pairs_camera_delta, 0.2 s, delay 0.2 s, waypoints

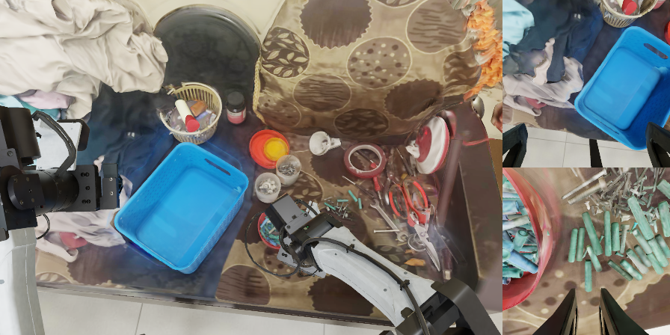R 114 204 816, 5 36 93, 92 34 -18, 21. L -269 28 598, 0 -3 100, 100 -3 -1, 98. Camera 858, -2 -45 -89

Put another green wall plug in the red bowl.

R: position x=-2 y=+12 z=+23 rotation rx=-0.8 ry=+0.4 rz=-0.9 grip=+1
